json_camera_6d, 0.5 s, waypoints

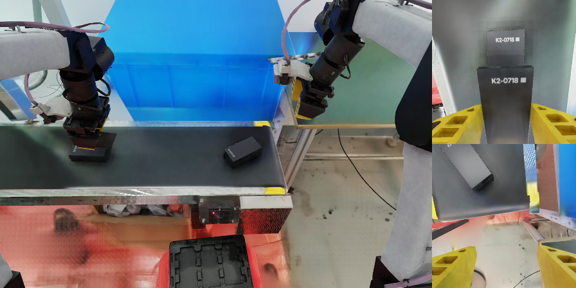R 199 -95 653, -33 58 74, 7 -77 64, 59. L -292 -19 642, -18 61 77, 4 -78 62, 43. Camera 577, 3 -62 -78
{"right": {"position": [0.199, -0.095, 0.653], "rotation": [-0.941, -0.261, -0.214, 0.069, -0.768, 0.636], "gripper": 0.059}, "left": {"position": [-0.292, -0.019, 0.642], "rotation": [-0.983, -0.141, -0.120, 0.036, -0.780, 0.625], "gripper": 0.043}}

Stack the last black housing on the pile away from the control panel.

{"right": {"position": [0.199, -0.094, 0.653], "rotation": [-0.942, -0.264, -0.210, 0.075, -0.771, 0.632], "gripper": 0.058}, "left": {"position": [-0.298, -0.016, 0.648], "rotation": [-0.987, -0.116, -0.114, 0.022, -0.790, 0.613], "gripper": 0.033}}
